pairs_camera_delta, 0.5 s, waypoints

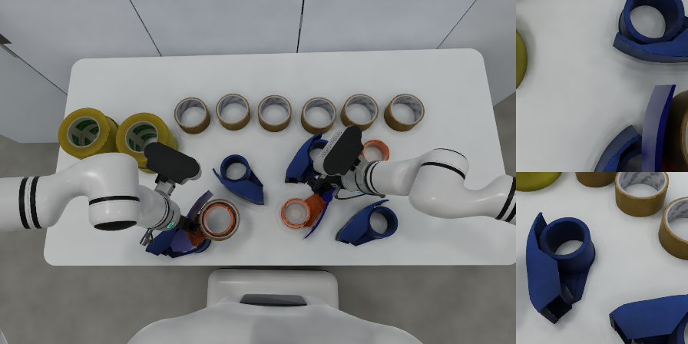R 131 9 759, -37 0 93, 62 -74 25, 15. L -158 108 713, 4 24 97, 90 41 -14, 6. Camera 849, -4 -24 -97

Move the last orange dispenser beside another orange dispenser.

R: position x=-21 y=+52 z=-16 rotation rx=+3.1 ry=-7.3 rz=-12.2 grip=+1 | L: position x=+85 y=+22 z=+25 rotation rx=+0.3 ry=+2.8 rz=+10.4 grip=-6
